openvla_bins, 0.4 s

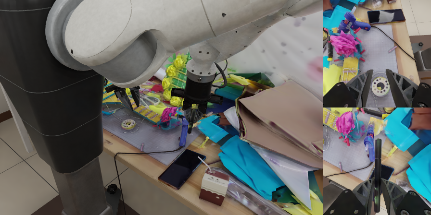R 93 40 748, -6 78 62, 97 19 -14, 11. L -102 -8 884, 36 91 20, -67 40 -62, 26. Camera 579, 0 -84 -54

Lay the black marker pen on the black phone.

136 173 126 128 207 132 0 128 129 128 127 128 128 84
